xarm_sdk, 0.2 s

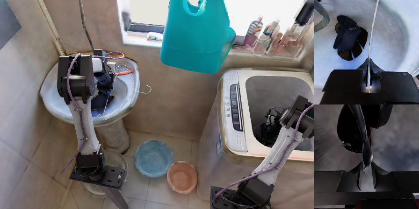R 380 -472 285, 20 4 -98, -6 -100 -5, 24. L 417 374 476, 36 2 -93, 8 -100 0, 2. Camera -200 -7 1288, 58 12 -80, 19 -98 0
right.set_servo_cartesian([380.3, -472.5, 285.2, -177.2, -11.4, -3.8])
right.set_gripper_position(231)
left.set_servo_cartesian([417.0, 374.0, 475.7, 179.7, -21.0, 4.5])
left.set_gripper_position(24)

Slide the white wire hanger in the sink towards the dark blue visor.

right.set_servo_cartesian([366.9, -477.0, 266.5, -178.8, -9.2, -4.0])
right.set_gripper_position(0)
left.set_gripper_position(0)
